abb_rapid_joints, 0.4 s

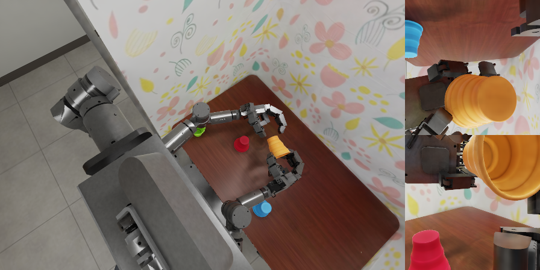R joints -120 123 -150 92 62 61 150, 427 -41 203, 42 91 -2, -72 35 59, 62, tips -58 -58 142, -81 -137 145, -49 -142 138, -5 -90 64. L joints 71 115 74 76 118 34 15, 466 49 218, -34 -94 1, 84 -30 -45, 75, tips -58 70 137, -72 152 129, -52 182 130, -11 105 32. Camera 77 -11 968, 20 27 -94, 80 -60 0
T_ROB_R: MoveAbsJ [-120.4,123.1,-150.3,92.3,61.6,61.2,150.1], vmax, fine, tool0;
T_ROB_R: g_MoveTo 62.1;
T_ROB_R: Set_thumb [-58.3,-57.6,142.1];
T_ROB_R: Set_index [-81.3,-137.2,145.0];
T_ROB_R: Set_middle [-49.4,-141.6,138.3];
T_ROB_R: Set_ring [-5.3,-89.7,63.9];
T_ROB_L: MoveAbsJ [71.5,114.5,73.5,75.7,118.4,34.5,14.5], vmax, fine, tool0;
T_ROB_L: g_MoveTo 75.3;
T_ROB_L: Set_thumb [-58.0,70.0,137.3];
T_ROB_L: Set_index [-72.2,151.9,129.1];
T_ROB_L: Set_middle [-52.0,181.6,129.9];
T_ROB_L: Set_ring [-11.3,104.9,31.8];

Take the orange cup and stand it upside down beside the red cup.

T_ROB_R: MoveAbsJ [-119.6,122.5,-150.7,92.4,62.2,62.2,150.0], vmax, fine, tool0;
T_ROB_R: g_MoveTo 60.7;
T_ROB_R: Set_thumb [-58.1,-57.6,142.0];
T_ROB_R: Set_index [-81.1,-136.8,144.9];
T_ROB_R: Set_middle [-49.1,-141.0,138.2];
T_ROB_R: Set_ring [-5.4,-89.6,63.9];
T_ROB_L: MoveAbsJ [71.7,114.3,73.4,75.8,118.7,34.5,14.3], vmax, fine, tool0;
T_ROB_L: g_MoveTo 78.1;
T_ROB_L: Set_thumb [-57.9,70.3,137.1];
T_ROB_L: Set_index [-71.8,151.1,129.0];
T_ROB_L: Set_middle [-51.6,180.7,129.9];
T_ROB_L: Set_ring [-11.1,104.9,32.2];
